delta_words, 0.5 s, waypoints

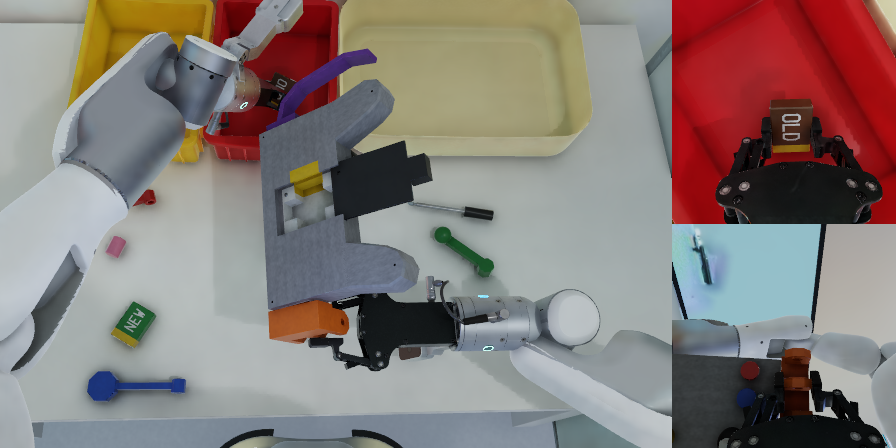R 10 661 148, -99 -10 -5, 4 7 -100, 24. L -57 818 525, 29 82 49, 86 -1 -50, 33. Camera 857, 3 93 37, 100 -3 0

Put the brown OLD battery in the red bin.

R right 0 close 24 L down 4 near 1 tipaway 0 close 33
